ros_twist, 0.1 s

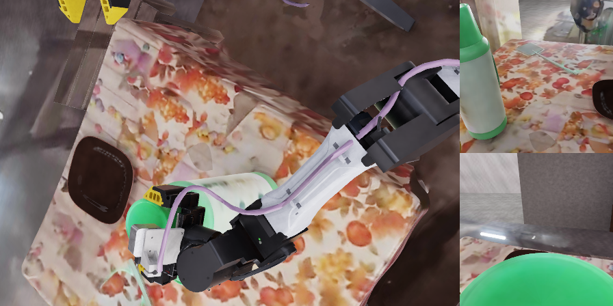R -517 82 161, -36 93 6, 93 36 -3, 93. L -280 391 148, -92 -37 -12, -38 93 -1, 94. Camera -107 -298 711, -33 46 -83, 43 -71 -56

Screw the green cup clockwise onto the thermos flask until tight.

right_twist: {linear: {x: 0.004, y: -0.007, z: -0.026}, angular: {x: 0.02, y: -0.03, z: -0.44}}
right_gripper: {position: 0.087}
left_twist: {linear: {x: 0.000, y: 0.000, z: 0.000}, angular: {x: 0.00, y: 0.00, z: 0.00}}
left_gripper: {position: 0.094}
